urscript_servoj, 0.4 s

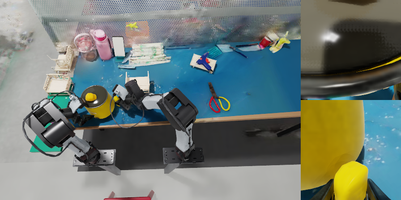R joints 41 107 53 12 -21 -15, 305 119 60, 28 73 -62, 92 -40 -4, 35. L joints 44 92 47 -58 52 104, 239 278 81, 44 -66 -60, -82 -58 3, 94. Camera -161 -34 940, 47 -3 -88, -3 -100 2
servoj([0.7213, 1.8608, 0.9163, 0.2109, -0.3660, -0.2555]) # right
rq_move(163) # right
servoj([0.7641, 1.6139, 0.8199, -1.0070, 0.9005, 1.8202]) # left
rq_move(11) # left

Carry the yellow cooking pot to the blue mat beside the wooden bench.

servoj([0.7437, 1.8619, 0.9450, 0.2816, -0.3993, -0.2557]) # right
rq_move(255) # right
servoj([0.7526, 1.6199, 0.8498, -1.0852, 1.0286, 1.8600]) # left
rq_move(16) # left
